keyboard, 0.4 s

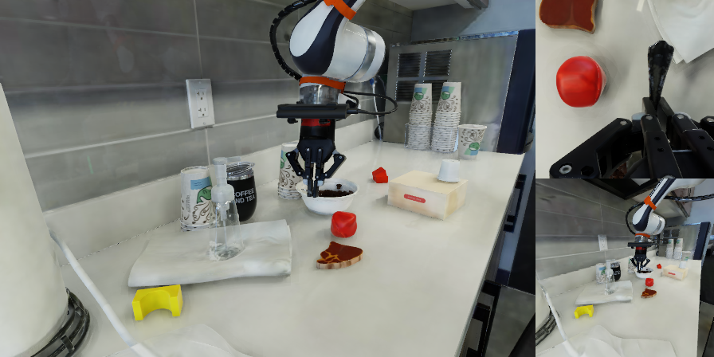R 89 235 629, -10 97 -23, -91 0 41, 9. Camera 314, -1 31 95, 100 4 0

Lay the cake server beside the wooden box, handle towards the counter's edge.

> a7 r45 s14 x9
